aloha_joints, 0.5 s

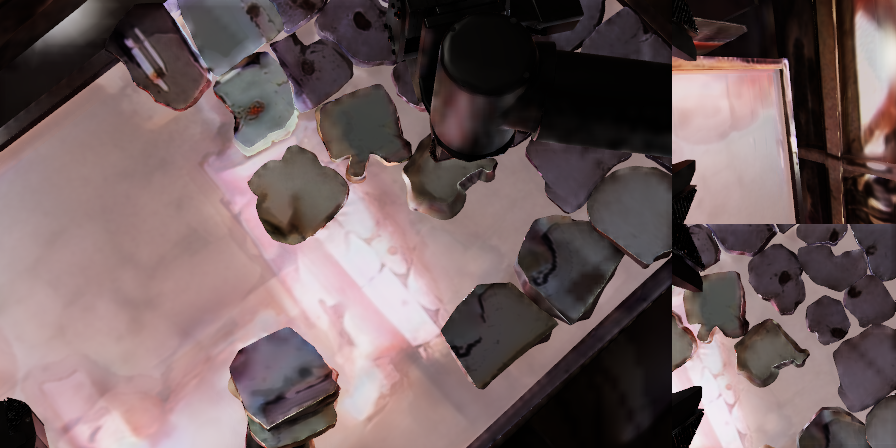R joints -38 -53 49 -105 -151 -68 -88, 427 -346 158, 0 0 -100, -89 45 0, 80. L joints 9 12 1 -125 11 54 -5, 487 228 149, 81 -13 -57, -16 -99 1, 82. Camera 157 14 1157, 23 -20 -95, -65 -76 0
[0.158, 0.207, 0.021, -2.176, 0.184, 0.943, -0.081, 1.00, -0.672, -0.922, 0.852, -1.840, -2.632, -1.182, -1.530, 0.98]

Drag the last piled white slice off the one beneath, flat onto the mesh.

done
